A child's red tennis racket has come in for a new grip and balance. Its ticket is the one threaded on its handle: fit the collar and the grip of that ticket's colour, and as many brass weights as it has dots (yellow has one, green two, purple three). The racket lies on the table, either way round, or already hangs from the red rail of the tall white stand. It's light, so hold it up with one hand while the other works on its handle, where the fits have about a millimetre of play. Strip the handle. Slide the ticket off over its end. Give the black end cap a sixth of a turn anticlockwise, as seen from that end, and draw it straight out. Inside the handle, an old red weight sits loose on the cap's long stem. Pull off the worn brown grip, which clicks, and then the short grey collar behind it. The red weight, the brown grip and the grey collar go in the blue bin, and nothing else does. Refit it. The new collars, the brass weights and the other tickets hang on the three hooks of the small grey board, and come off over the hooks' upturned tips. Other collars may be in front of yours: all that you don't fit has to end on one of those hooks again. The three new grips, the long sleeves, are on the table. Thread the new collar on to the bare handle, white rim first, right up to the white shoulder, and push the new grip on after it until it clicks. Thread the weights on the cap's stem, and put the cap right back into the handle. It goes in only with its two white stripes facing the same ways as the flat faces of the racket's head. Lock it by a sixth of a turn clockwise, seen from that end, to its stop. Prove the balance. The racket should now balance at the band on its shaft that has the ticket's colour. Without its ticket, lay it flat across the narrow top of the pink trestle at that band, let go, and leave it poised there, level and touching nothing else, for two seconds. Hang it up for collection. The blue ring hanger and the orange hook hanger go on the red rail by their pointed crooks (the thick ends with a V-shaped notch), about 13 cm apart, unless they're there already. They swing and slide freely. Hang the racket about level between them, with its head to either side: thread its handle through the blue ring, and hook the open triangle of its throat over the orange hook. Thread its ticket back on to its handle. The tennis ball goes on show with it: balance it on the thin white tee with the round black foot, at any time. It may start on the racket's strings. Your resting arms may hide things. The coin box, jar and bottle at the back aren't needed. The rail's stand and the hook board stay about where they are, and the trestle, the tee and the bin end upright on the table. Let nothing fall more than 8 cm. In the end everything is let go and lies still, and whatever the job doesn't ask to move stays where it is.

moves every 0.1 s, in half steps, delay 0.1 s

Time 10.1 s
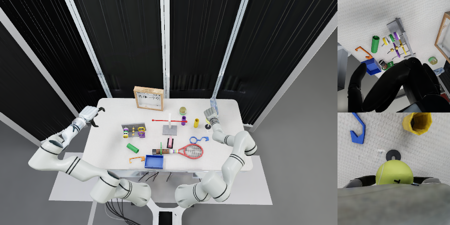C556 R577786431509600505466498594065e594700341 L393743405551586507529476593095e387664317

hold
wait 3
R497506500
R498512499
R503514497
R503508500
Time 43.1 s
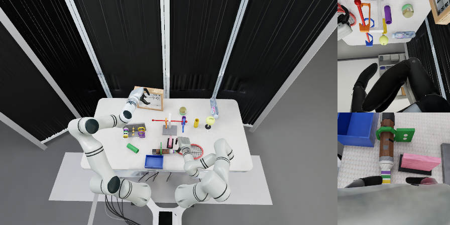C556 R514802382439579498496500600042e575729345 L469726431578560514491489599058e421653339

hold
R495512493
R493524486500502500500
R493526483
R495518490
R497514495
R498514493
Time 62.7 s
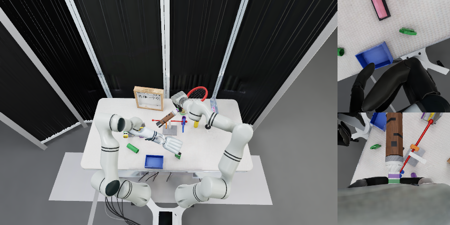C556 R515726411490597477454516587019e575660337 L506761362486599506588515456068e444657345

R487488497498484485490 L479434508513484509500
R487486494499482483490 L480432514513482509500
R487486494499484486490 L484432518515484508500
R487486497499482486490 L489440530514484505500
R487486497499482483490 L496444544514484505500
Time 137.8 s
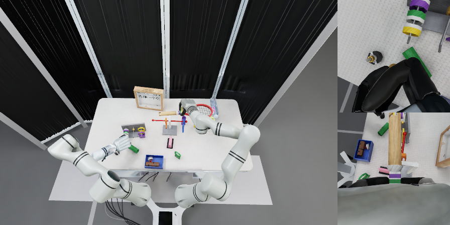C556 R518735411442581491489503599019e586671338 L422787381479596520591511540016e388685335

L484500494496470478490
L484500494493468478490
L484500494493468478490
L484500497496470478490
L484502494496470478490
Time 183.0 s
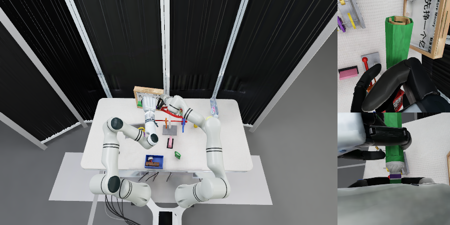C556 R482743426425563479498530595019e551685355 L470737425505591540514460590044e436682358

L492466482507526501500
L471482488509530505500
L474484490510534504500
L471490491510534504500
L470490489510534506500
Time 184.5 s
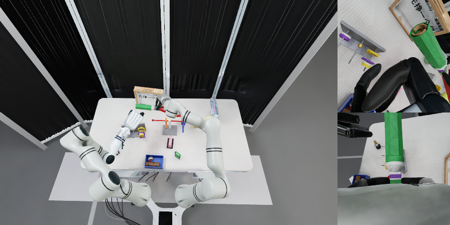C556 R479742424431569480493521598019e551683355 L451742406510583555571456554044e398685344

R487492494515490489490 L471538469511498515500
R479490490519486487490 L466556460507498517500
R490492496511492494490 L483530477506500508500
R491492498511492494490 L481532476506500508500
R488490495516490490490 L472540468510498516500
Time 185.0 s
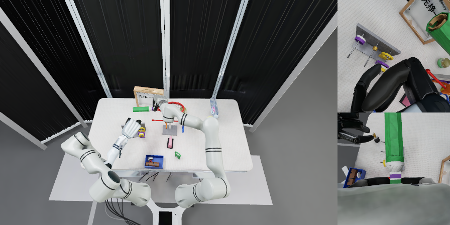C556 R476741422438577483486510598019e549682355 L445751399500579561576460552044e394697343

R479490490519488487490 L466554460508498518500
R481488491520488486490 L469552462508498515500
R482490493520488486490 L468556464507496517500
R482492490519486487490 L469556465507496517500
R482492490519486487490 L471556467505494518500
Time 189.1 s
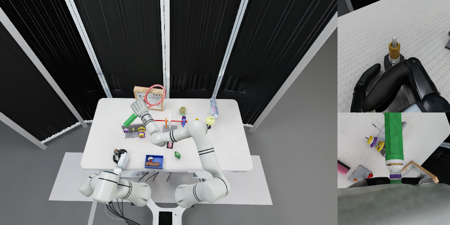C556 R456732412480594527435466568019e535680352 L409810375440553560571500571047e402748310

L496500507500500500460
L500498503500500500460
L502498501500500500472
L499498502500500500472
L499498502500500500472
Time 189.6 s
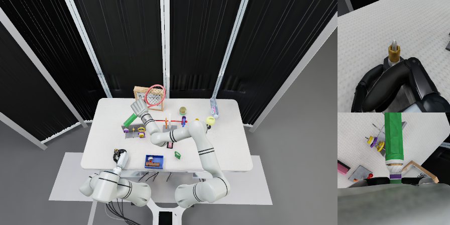C556 R456732412480594527435466568019e535680352 L408810376440553560570500571033e402748310

hold
hold
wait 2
R487496494512492492490 L500480500
R475490489523484483490 L500458500
R466490481528480480490 L502448510503506500490
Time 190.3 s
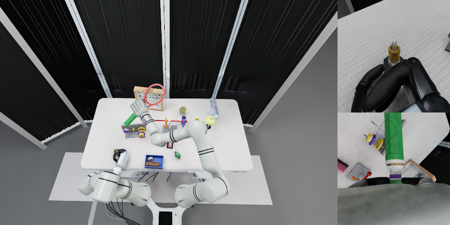C556 R455731412482593532432465564019e535680352 L408807376440553559570500571033e400746312

R465490480527480481490 L505452515503510500490
R466492481527480481490 L513456519503514500490
R465490483527480481490 L517458523503516500490
R466490481527480481490 L516458524504518501490
R468488482527482481490 L516458524506518500490
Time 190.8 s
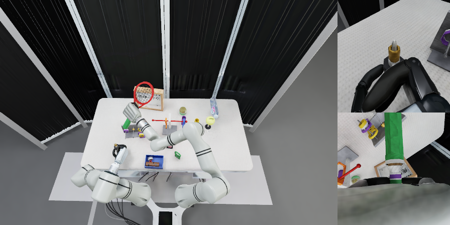C556 R447729408491585552416465542019e530681350 L411796381446552567577499563033e393737319

R468488485527482481490 L517460526504518498490
R465490483527480481490 L520462526504518498490
R466490484527480481490 L519462527504518501490
R466490484527480481490 L520464528504520501490
R466488484527482481490 L521466531506520500490
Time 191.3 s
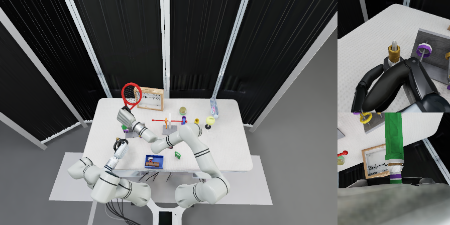C556 R439726404493572570406473519019e527680349 L416786388458549576586496550033e391729326

R468488482527482481490 L519468533504520501490
R468488482527480481490 L521472534506522502490
R468488485528480480490 L521476537507522504490
R468486485530482481490 L522480538507522504490
R466484484529482482490 L524482539507524504490
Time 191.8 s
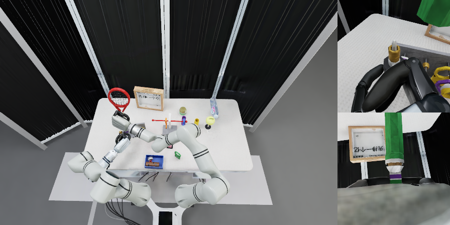C556 R431723401491554584401488498019e525679348 L421779397473545585594494533033e393725332

R469488484526482483490 L524486537506522502490
R474492488522484484490 L522488530506518502490
R481490491518488489490 L517490523506514502490
R488492495510494495490 L509494511503508500490
R494496498 L506490502
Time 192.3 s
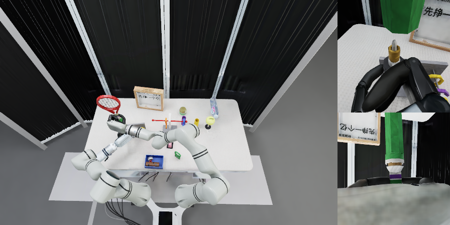C556 R425721398486539591401502484019e524678347 L425775405486541590598495518033e395725335

L506484500500502500490
L503482500
L500484500502504501490
L503486500
L503486500
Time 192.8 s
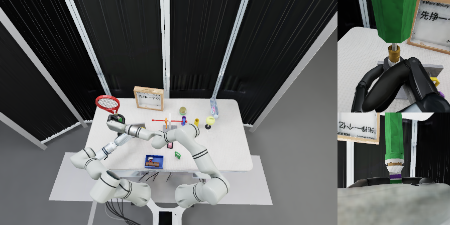C556 R425720397485538591401503483019e523678346 L426772405487540591599495516033e395722336

L501490498
L500494500
hold
hold
hold
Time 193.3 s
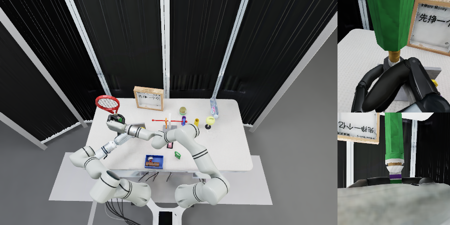C556 R425720397485538591401502483019e523678346 L426770405488540591599495515033e395720337

hold
L498500496498498499490
L495498496497494497490
L495492496
L496488499
L497488500
L498488499
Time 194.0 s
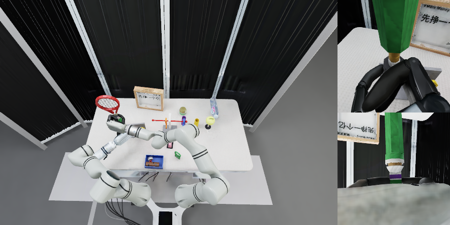C556 R425720397485538591401502483019e523678346 L426768404486541590598494518033e394718338

L500486497
L500486497
L501486498
L501486498
L498488499
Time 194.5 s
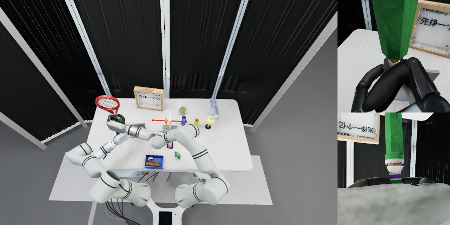C556 R425720397485538591401502483019e523678346 L426765404486541590598494518033e393714339

L498488499
L500486497
L500488497
L498488499
L500486497
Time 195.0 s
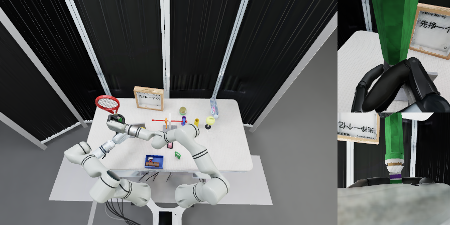C556 R425720397485538591401502483019e523678346 L425762403486541590598494518033e392711339

L500486497
L498486499
L498486499
L500488497
L500488497
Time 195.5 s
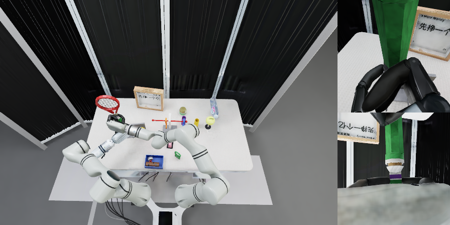C556 R425720397485538591401502483019e523678346 L425759403486541590598494518033e392707340

L500486497
L500484500
R502504501 L501482498
R502506501 L500500500500500500490
R503508503 L500500500
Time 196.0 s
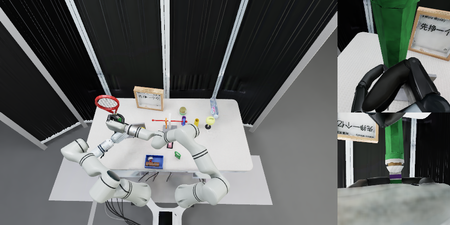C556 R424719397485537592402502483019e523678346 L425757402485542589598495519033e392705340

R503508503
R502504501 L500496500
R502504501 L500496500
R502504501 L500502503
R502504501 L502506504500504500490
L499506504
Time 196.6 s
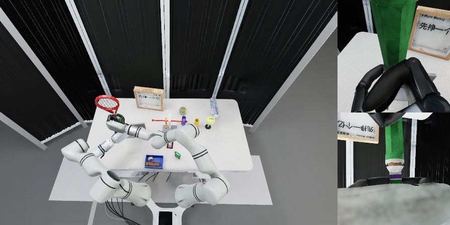C556 R425720397485538591401502483019e523678346 L425758403486543589598495518033e392705340

L497502503
hold
hold
hold
L499500502502502501490
L499500502502506501490
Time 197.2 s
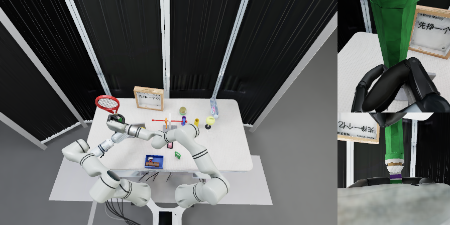C556 R425720397485538591401503483019e523678346 L425758403487542590599495516033e392706340

L500500500500508500490
L500502500500508503490
L498496499500506503490
L500490497
L498486499
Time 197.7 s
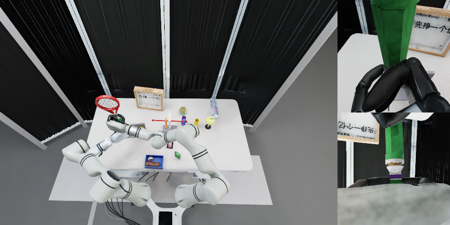C556 R425720397485538591401502483019e523678346 L425758403492542590599496511033e392707340

L500484497
L500492500
hold
hold
hold
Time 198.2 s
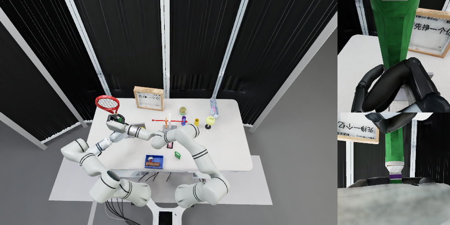C556 R425720397485538591401502483019e523678346 L425756403492542590599496511033e392704340

R500500500500508500490 L500498500500486497490
R500500500502514501490 L501494498498472496490
R500502500499518504490 L501498498498468493490
R500502500497518503490 L502498501498468493490
R501504498497518503490 L503500500498466493490
R500504497499518502490 L500500500498466493490
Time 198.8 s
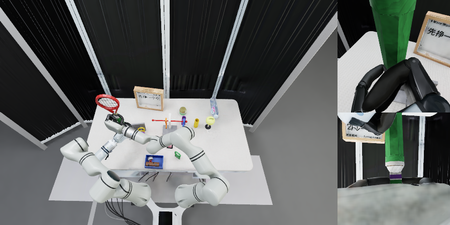C556 R425719397497537593400500496019e517678342 L425755402471542586594493535033e392703340

R500506497497518503490 L500502500497468492490
R498504499499518504490 L500500500498466490490
R500506497500518503490 L500500500499466492490
R500504497497518503490 L502500501499466492490
R500504497497518503490 L502500501499466492490
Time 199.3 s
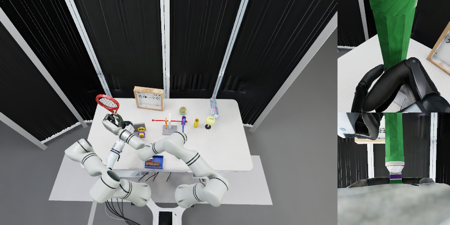C556 R425720397511536593401498512019e509680337 L426755403449545573579490561033e394709341

R500504497499516504490 L500498500499466492490
R498506496499510502490 L498500499498480493490
R500504497 L500500500500494494490
R500500500500500500490 L500500500500500500490
hold
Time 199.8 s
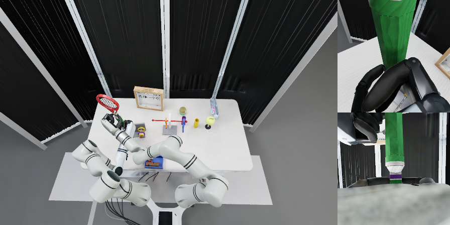C556 R425720397519536591402497521019e505682333 L426756403439548563567488574033e398715343

hold
hold
hold
L500500500500502500490
L500500500500504500490
L500500500500504500522
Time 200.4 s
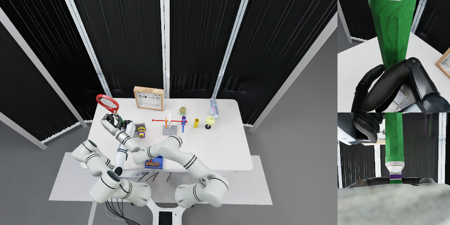C556 R425720397519536591402497521019e505682333 L426756403439548563567488573033e397715343

L500500500500502500522
L500500500500502500517
L500502500500502500505
L501502498
hold
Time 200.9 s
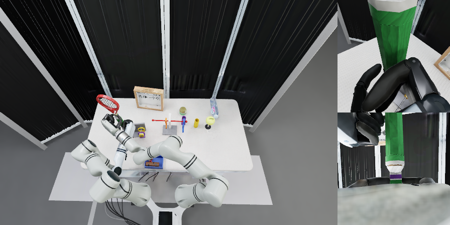C556 R425721397519537591402498521019e505682333 L426755403440548564568488572044e397714342

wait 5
L521496479
L541492459
L533500441498510493500
L512506431498520487500
L498506448497516492500e457504458
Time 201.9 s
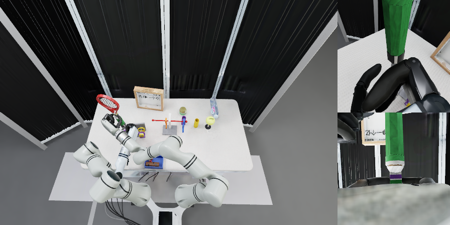C556 R425720397519537591402497521019e505681334 L432755393445550567572486568044e397718341

R529502507490506505490 L491504455495514490500e451492452
R559504514478514510490 L485504450495518485500
R552502516482512508490 L486504461496514489500
R551500515484512510490 L482498481494506489500
R562508514478512510490 L478494489490504481500
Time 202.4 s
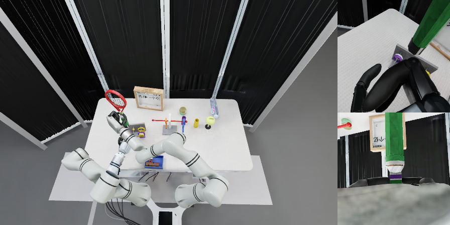C556 R434721399522548585404495528019e510677336 L430757382461559571578480559044e388715332

R556502517482512508490 L477494493492504485500e474464478
R556502515481514510490 L476492500491500486500e476460479
R565508511477514511490 L476492506489500482500
R555506513482512508490 L481490507492500485500
R556506512482514511490 L478490510491498486500
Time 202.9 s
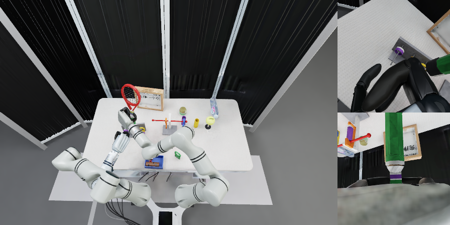C556 R449722403527564572409493540019e519671340 L425755381475572565575473560044e384705329

R564512506478516516490 L475492513486496483500
R554508508485514511490 L478492513491498489500
R553510504485514511490 L478490513489498488500
R561518497480518514490 L474490517486496483500
R551512502485514511490 L478488516491496489500
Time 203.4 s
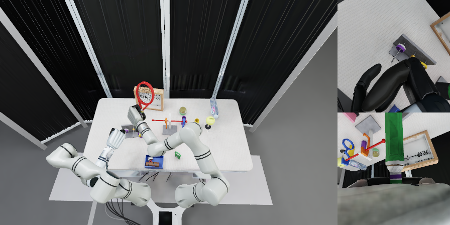C556 R463725404527578557416490553019e527668342 L420754384486582555569468565044e383694329

R548514500487514512490 L478490516492496488500
R559520493483520517490 L476490519486496480500
R548516497488516511490 L477490517491496489500
R545516494489514512490 L476488519491496492500
R556524488484520518490 L474490520485496481500
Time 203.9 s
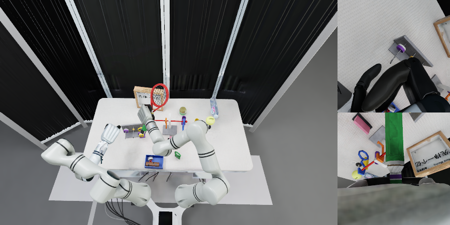C556 R475728403524587543426487566019e533666344 L415752387498589545562465571044e385683329

R545518494488516511490 L477488517492496491500
R543518493489516512490 L476490519492496491500
R554524486486520519490 L476490521486496480500
R546520493491516511490 L476488519491496492500
R545518491491516511490 L477490517491496492500
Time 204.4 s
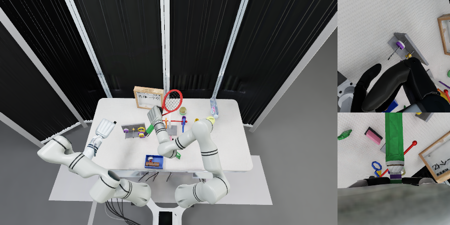C556 R488734401517594530440486578019e539667346 L409750392511593535553465577044e388673327

R553526485484520518490 L474490520485496481500
R545520491488514511490 L476488519492496491500
R542520491489514512490 L476488519492496491500
R551530484486520519490 L476490521484496478500
R540522490488516511490 L476490519492498491500
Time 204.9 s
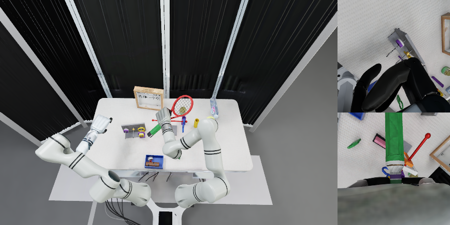C556 R499739398507598518454487588019e544668348 L405748395526594524544467583044e390666326

R533526489488514511490 L479490518491498492500
R537540485484518521490 L477490520483496480500
R547556483482524521490 L465484528485494481500
R540558482480522523490 L466488526485494481500
R526566480479518521490 L469488526485496481500
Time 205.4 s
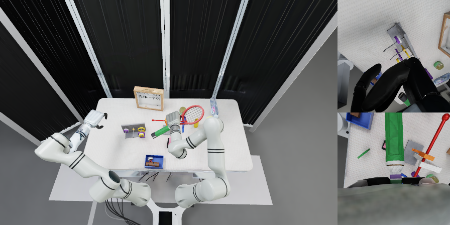C556 R509749395492600505472493596019e551672351 L398745401542590513534471589044e392663325

R517572480479518521490 L470490525485496481500
R506550484487510515490 L480496517489498491500
R502550486488508514490 L492500506
R498562485484512518490
R500562484484510515490
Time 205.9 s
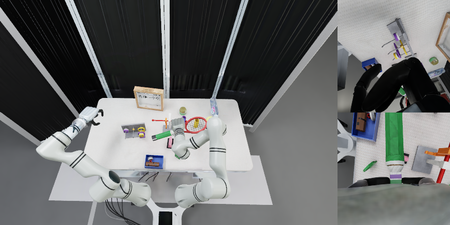C556 R512763391475597493485503599019e557681354 L393744404551586506529476593044e393663326

R498560485487510515490
R493568483486512519490
R496564480484510515490
R495564485487508515490
R489566488490510518490
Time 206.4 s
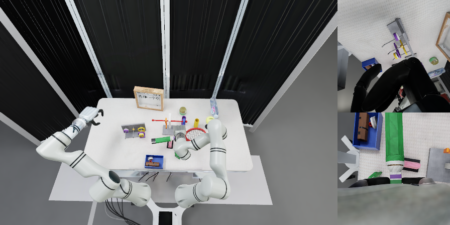C556 R511779388460590485494513599019e560693356 L393744404551586506529476593044e393663326

R492566485490510515490
R486550498502504510490
R481536507514500505490
R481528507516500503490
R489518501507500501490
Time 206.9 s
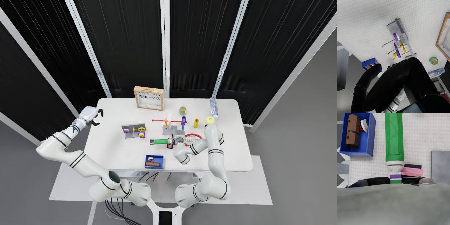C556 R508791388450586490498510599019e559707357 L393744404551586506529476593044e393663326

R493514502506498500490
R490512505510498501490
R487514502508500499490
R490514502507500501490
R489512504507498501490
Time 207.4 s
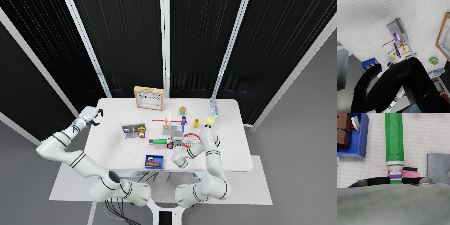C556 R506794390450587497498502600019e555713356 L393744404551586506529476593044e393663326

R490512502507498501490
R490512502507500501490
R493508499
R497504497
hold
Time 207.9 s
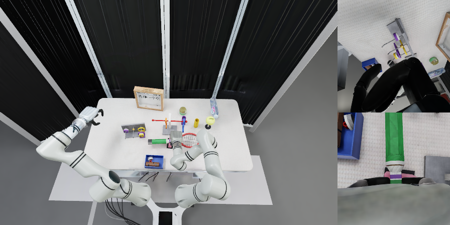C556 R504796391450587502498497600019e552718355 L393744404551586506529476593044e393663326

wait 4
R493504499
R490508499503500500490
R493508499
R497508500
R500508503
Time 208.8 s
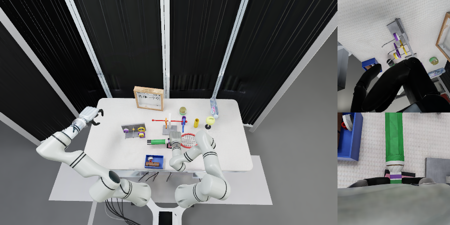C556 R502798391450587503498496600019e550719355 L393744404551586506529476593044e393663326

R500510500
R501512498
R503508500
R500500500
R500500500500500500490
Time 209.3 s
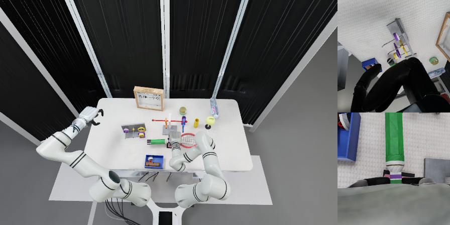C556 R502799392450586504498494600019e550720354 L393744404551586506529476593044e393663326

hold
hold
hold
hold
R501502498500500500514
R501502498500500500505
